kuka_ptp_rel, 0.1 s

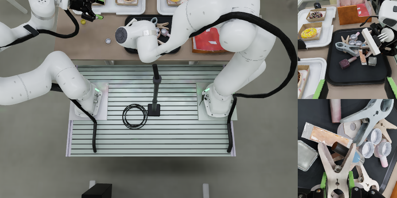R joints 33 13 38 -125 -39 114 66, 257 16 36, 33 -35 -88, 41 -78 47, 33. L joints -54 -58 59 -157 -21 127 96, 352 251 216, -2 -90 -44, -100 2 0, 88. Camera -315 8 1108, 22 1 -98, 1 -100 -1

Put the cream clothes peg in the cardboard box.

R: GRIP(0.3)
